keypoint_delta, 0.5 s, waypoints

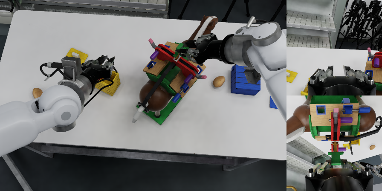R 111 734 424, -56 70 44, -62 0 -79, 24. L -107 805 430, 30 59 75, 95 -21 -22, 25. Camera 1081, 0 94 35, 100 0 0

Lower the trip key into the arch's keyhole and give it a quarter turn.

R500509500485500482515500519 L500500500504499499496501501
